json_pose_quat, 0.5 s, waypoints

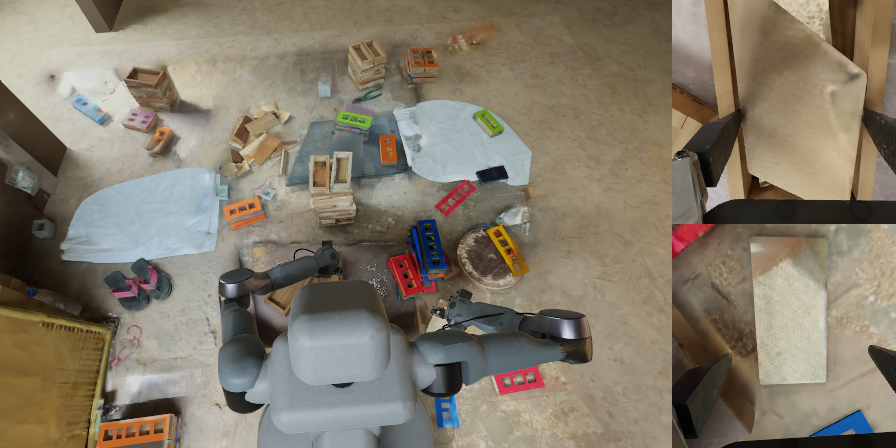R 242 -443 98, 15 -9 -98, -54 -84 -1, 101. L 480 22 89, 18 -1 -98, -8 -100 0, 87. Camera -101 2 1587, 49 -2 -87, -7 -100 -2
{"right": {"position": [0.242, -0.443, 0.098], "rotation": [0.022, 0.955, -0.283, 0.085], "gripper": 0.101}, "left": {"position": [0.480, 0.022, 0.089], "rotation": [0.001, 0.995, -0.039, 0.090], "gripper": 0.087}}

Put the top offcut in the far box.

{"left": {"position": [0.484, 0.022, 0.087], "gripper": 0.045}}
